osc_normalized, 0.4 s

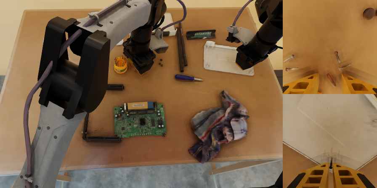R 402 -311 28, 1 0 -100, 49 -87 1, 3. L 417 35 12, -3 5 -100, -83 -55 0, 28. Camera 43 53 562, 44 -4 -90, -5 -100 2

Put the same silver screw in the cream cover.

[0.000, 0.000, 0.000, 0.000, 0.000, 0.000, 0.56, 0.002, -0.001, -0.002, 0.000, 0.002, 0.003, 1.00]
